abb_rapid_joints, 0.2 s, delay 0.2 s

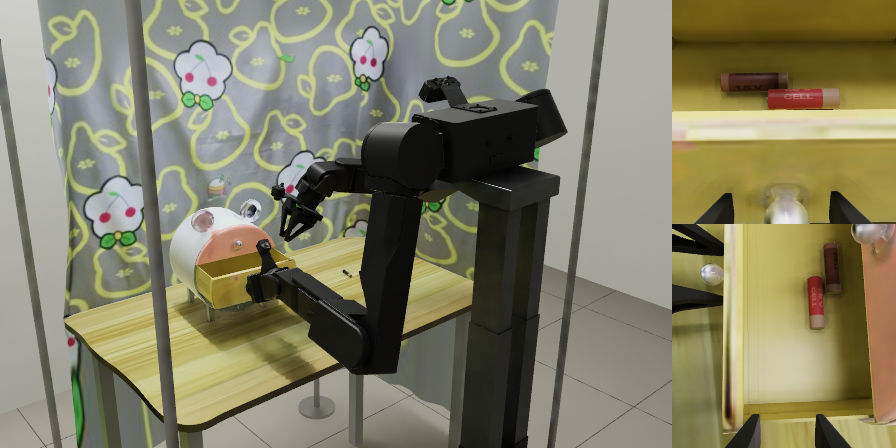R joints -56 5 70 -79 -46 17 63, 451 146 223, 21 51 -83, 98 -15 15, 24. L joints -8 -18 -2 102 17 -1 -26, 420 259 126, 91 -11 -41, -12 -99 0, 40. Camera -940 1160 878, 72 -61 -34, -65 -76 0
T_ROB_R: MoveAbsJ [-56.0,4.8,69.5,-79.2,-46.4,16.9,62.9], vmax, fine, tool0;
T_ROB_R: g_MoveTo 23.5;
T_ROB_L: MoveAbsJ [-8.2,-18.0,-2.3,101.6,17.5,-1.3,-26.5], vmax, fine, tool0;
T_ROB_L: g_MoveTo 40.4;

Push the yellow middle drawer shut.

T_ROB_R: MoveAbsJ [-55.7,5.8,68.9,-80.4,-46.7,16.9,62.7], vmax, fine, tool0;
T_ROB_R: g_MoveTo 26.4;
T_ROB_L: MoveAbsJ [3.4,-16.3,-5.0,91.6,16.5,-2.0,-27.5], vmax, fine, tool0;
T_ROB_L: g_MoveTo 42.0;
